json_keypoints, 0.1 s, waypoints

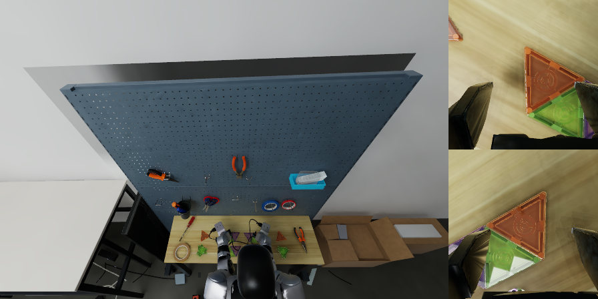R 303 -111 30, 37 -15 -92, -45 -89 -4, 75. L 301 145 29, 32 16 -94, 49 -87 2, 74. Camera -51 79 1237, 69 5 -73, 3 -100 -4
{"right": {"points": [258.5, -92.8, 139.9, 324.3, -68.1, 31.7, 281.9, -153.0, 28.2]}, "left": {"points": [263.2, 126.4, 141.8, 324.4, 103.9, 30.5, 277.8, 186.0, 28.4]}}

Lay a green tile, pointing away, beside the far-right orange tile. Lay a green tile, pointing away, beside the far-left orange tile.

{"right": {"points": [239.0, -128.7, 157.9, 308.0, -112.6, 49.7, 255.1, -193.1, 46.9]}, "left": {"points": [236.0, 166.4, 160.4, 296.4, 137.4, 50.0, 258.6, 225.4, 47.7]}}
